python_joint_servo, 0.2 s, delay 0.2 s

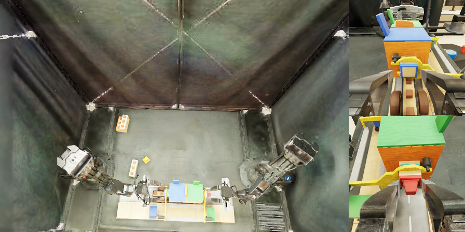R joints 47 -18 66 -101 41 132, -122 -166 116, 1 88 -48, 100 -1 0, 30. L joints -31 6 59 144 55 -166, -117 70 110, -2 -97 -23, -100 2 0, 49. Camera -224 7 1240, 44 1 -90, 3 -100 0
right.servo_j([0.823, -0.310, 1.151, -1.759, 0.723, 2.311])
right.gripper.move(0.030)
left.servo_j([-0.549, 0.104, 1.028, 2.512, 0.964, -2.890])
left.gripper.move(0.049)

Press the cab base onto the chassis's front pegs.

right.servo_j([0.824, -0.310, 1.151, -1.758, 0.723, 2.313])
right.gripper.move(0.000)
left.servo_j([-0.687, -0.066, 1.107, 2.246, 0.956, -2.687])
